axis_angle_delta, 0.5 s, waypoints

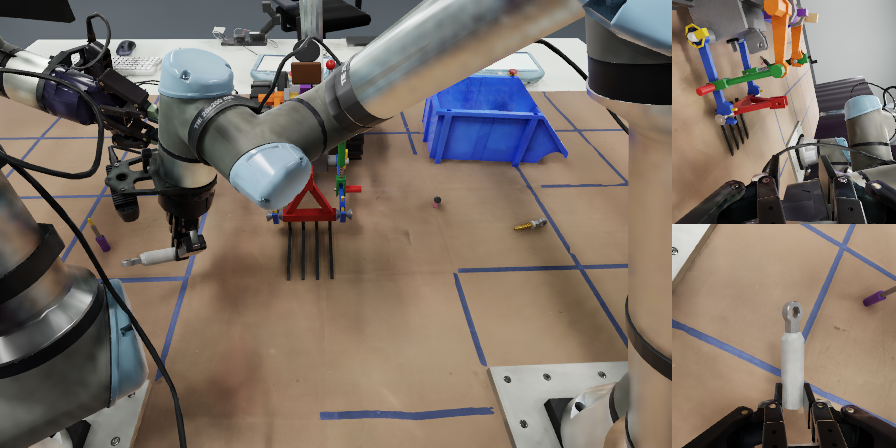R 308 224 87, 3 33 -94, 88 43 18, 21. L 413 223 243, -17 -93 -33, -24 -28 93, 37. Camera -127 -1 562, 71 -5 -70, -5 -100 1

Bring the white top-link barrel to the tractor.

right position: 8.8 -9.9 11.5; rotation: 0.58 -0.62 0.54 39.9; gripper: 0.0
left position: -1.9 -2.9 -0.2; rotation: -0.27 0.95 0.17 22.7; gripper: 3.7
